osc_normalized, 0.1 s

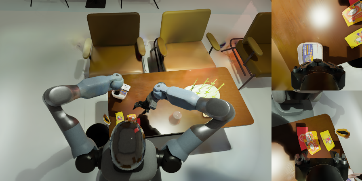R 348 -55 136, -9 46 -88, 28 86 42, 74. L 515 92 133, 28 2 -96, -90 35 -26, 1. Camera -95 -15 1231, 50 -2 -87, -1 -100 2

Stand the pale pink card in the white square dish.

[-0.003, -0.011, -0.001, -0.009, 0.004, 0.004, -0.44, 0.000, -0.007, -0.009, 0.003, 0.020, 0.016, 1.00]
